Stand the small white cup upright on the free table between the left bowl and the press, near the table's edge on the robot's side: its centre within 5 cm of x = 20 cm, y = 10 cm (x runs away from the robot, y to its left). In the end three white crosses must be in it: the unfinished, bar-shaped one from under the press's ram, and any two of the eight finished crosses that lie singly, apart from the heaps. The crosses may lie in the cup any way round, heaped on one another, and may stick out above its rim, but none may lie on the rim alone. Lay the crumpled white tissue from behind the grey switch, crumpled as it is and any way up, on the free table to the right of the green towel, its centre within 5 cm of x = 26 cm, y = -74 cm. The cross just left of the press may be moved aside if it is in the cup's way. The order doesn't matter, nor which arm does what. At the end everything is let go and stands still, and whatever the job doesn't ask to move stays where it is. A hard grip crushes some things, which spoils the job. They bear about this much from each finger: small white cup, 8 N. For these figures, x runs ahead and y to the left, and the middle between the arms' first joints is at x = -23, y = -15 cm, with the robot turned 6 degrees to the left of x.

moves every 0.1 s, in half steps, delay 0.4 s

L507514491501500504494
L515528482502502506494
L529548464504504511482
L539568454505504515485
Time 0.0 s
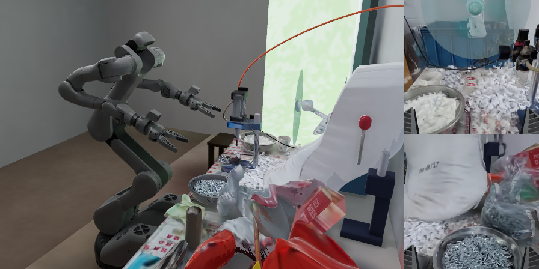C520 R475658647586538466463500407119e331604721 L520654770589536471468503405119e367602826

L550578444508504516476
L555586440509504518483
L558586438509506518475
L560584438509506518484
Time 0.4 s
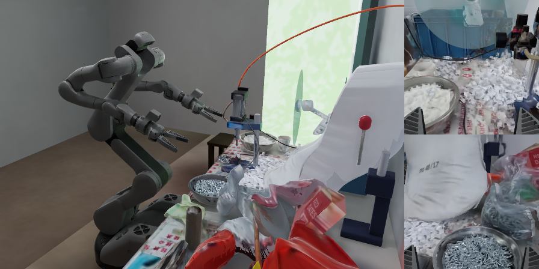C520 R475658647586538466463500407119e331604721 L524664763585544470466502406097e376616825

L559580440509504518477
L557576445508504516486
L550562456505504515479
L540552464504502511487
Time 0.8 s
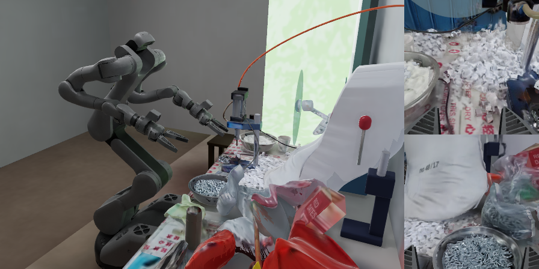C520 R475658647586538466463500407119e331604721 L532681752577556470462502407065e395635821

L529536468503502508494
L520526480502500506500
L512512493
L504504499
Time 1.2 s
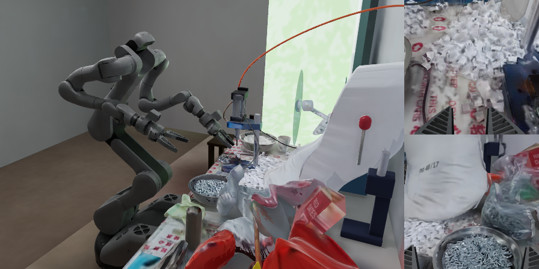C520 R475658647586538466463500407119e331604721 L541697742568567471459502409034e415647812

hold
hold
L501502502
L501502502
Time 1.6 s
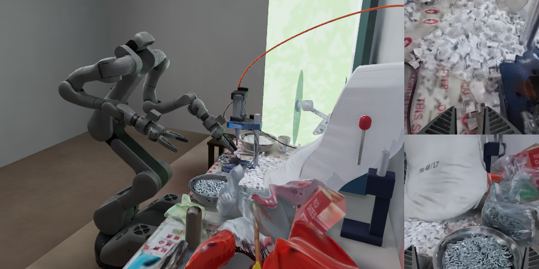C520 R475658647586538466463500407119e331604721 L544701738566569471459501409031e423650808

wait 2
L509512497
L521522493
L528524488
L531522487
L528520488
L524516489
L512506493500502500476
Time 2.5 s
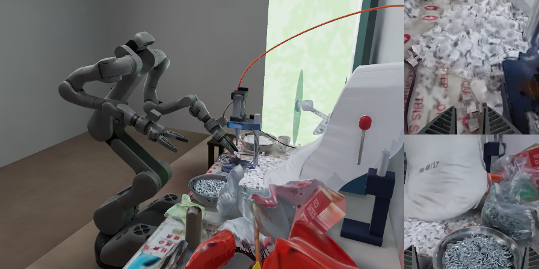C520 R475658647586538466463500407119e331604721 L547705737566570471459502409031e424650807

L507498495500502500476
L501498497500502500492
L499498498500500500494
L499500498500500500494
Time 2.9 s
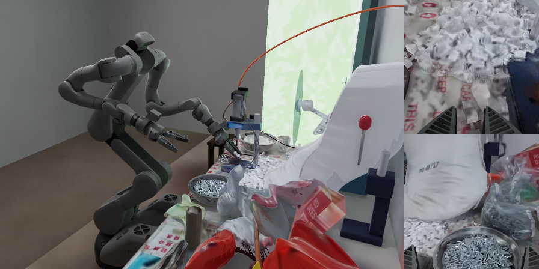C520 R475658647586538466463500407119e331604721 L551709736566570472459502409023e428651806

L499500498500500500494
hold
hold
L505480507
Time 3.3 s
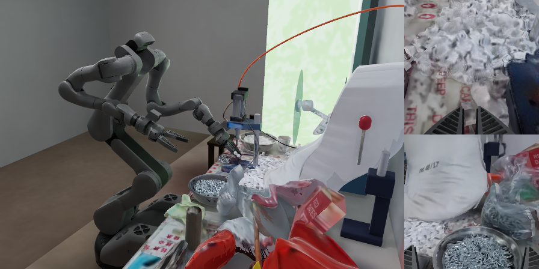C520 R475658647586538466463500407119e331604721 L551709735566570471458502409014e429651806

L507462512501496502490
L526438525501492502490
L540426534501488504490
L572430546497486499490
L554458527499492503490
L560466525501494508490e623458598
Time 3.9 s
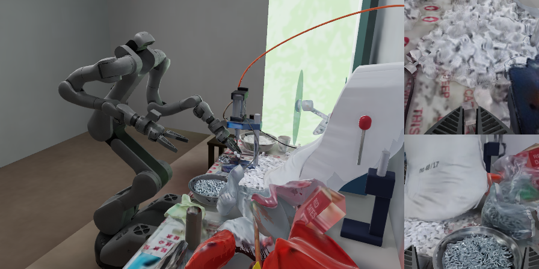C520 R475658647586538466463500407119e331604721 L552704737565571473460502408013e431651805

L583466540502490512490e662436618
L628448588507482514490e690418612
L658436613509478514490e701404591
L681424630507474514490e702390571
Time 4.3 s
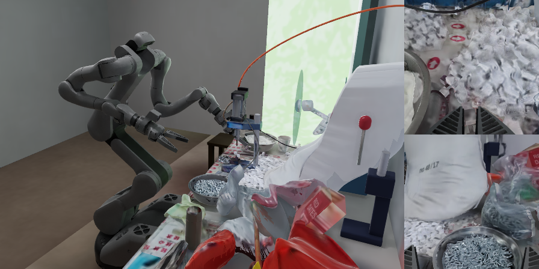C520 R475658647586538466463500407119e331604721 L563694744567570477467501406013e441651803

L695422638507472512490e692380554
L694426636505472509490e667376537
L666444617507476502490
L621474563501486504490
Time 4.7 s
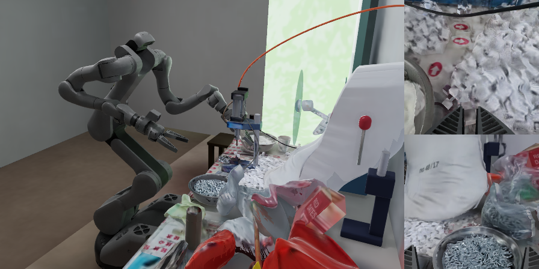C520 R475658647586538466463500407119e331604721 L574693747563575480469500405013e459644812

L598486554501486502490
L582488545499488503490e556422503
L558494530499492503490e543432506
L548488532499492498490
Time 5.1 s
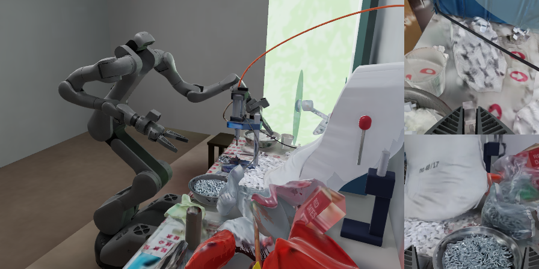C520 R475658647586538466463500407119e331604721 L605685768560580492484502401013e487625818

L526490512
L510494505
L503498501
hold
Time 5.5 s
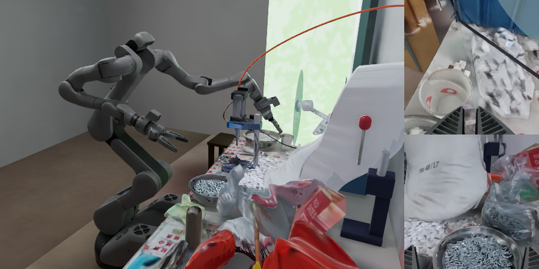C520 R475658647586538466463500407119e331604721 L619685776558581497491503400013e498612817

hold
L517502511
L531506521
L549504535
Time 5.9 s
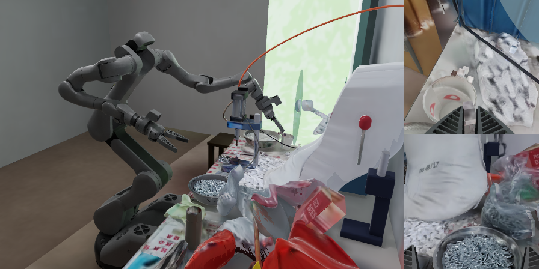C520 R475658647586538466463500407119e331604721 L621684777559581497492502400013e499609817

L559502540
L545514530
L530526517
L512544504e512488481
L504548499
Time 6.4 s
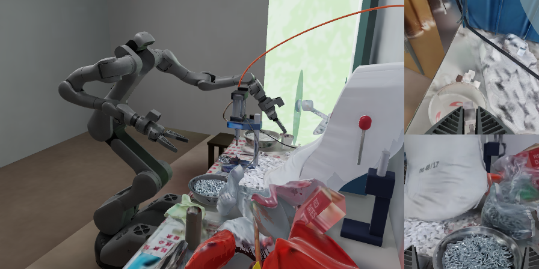C520 R475658647586538466463500407119e331604721 L627687781558581497491503400013e502604816

L504538499
L501532497
L501516496498502501514
L501504496500502500509
